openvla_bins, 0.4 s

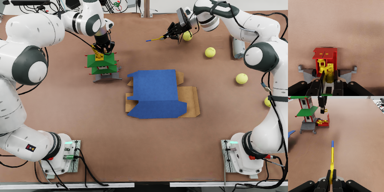R 141 -395 1137, -81 33 49, -15 -92 36, 7. L -240 -268 1097, 3 52 86, 100 -9 2, 20. Camera 1039, -1 -35 -94

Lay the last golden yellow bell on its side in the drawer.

128 128 128 128 128 128 1 128 129 129 128 128 128 0
